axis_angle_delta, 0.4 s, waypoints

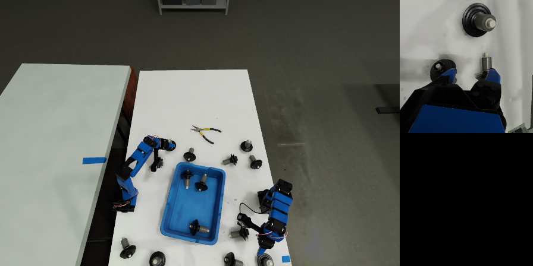R -171 -228 124, -24 12 -96, -93 26 26, 46. L 235 151 120, 39 -24 -89, 24 96 -15, 47. Camera -183 9 954, 50 -2 -86, 1 -100 2

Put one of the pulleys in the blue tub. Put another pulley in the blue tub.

right position: -5.4 -4.6 -1.4; rotation: -0.19 -0.49 0.85 15.3; gripper: 4.6
left position: 3.3 1.0 -1.0; rotation: 0.87 0.05 -0.48 4.6; gripper: 4.6
